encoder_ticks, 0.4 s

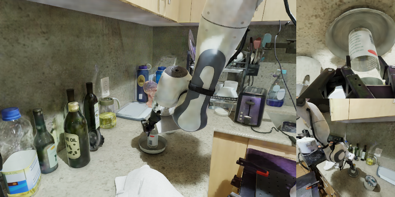R joints 47 31 -45 -142 -5 186 49, 564 -38 77, 39 -27 -88, 58 82 0, 47. Camera 214 579 471, 50 -81 -31, -85 -53 2
2579,2402,1540,435,1992,4161,2609,47

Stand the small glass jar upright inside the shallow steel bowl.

2571,2400,1548,436,1991,4159,2608,78
